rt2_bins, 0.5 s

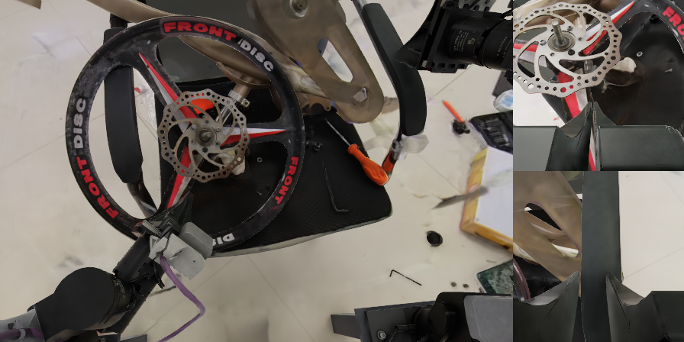R 434 -312 679, 82 21 -53, 11 -97 -20, 26. L 228 77 587, 81 -58 -5, -52 -68 -52, 2. Camera 57 3 1044, 42 -8 -90, -9 -99 5

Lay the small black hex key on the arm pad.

0 120 106 153 106 143 107 178 128 128 128 128 128 128 250
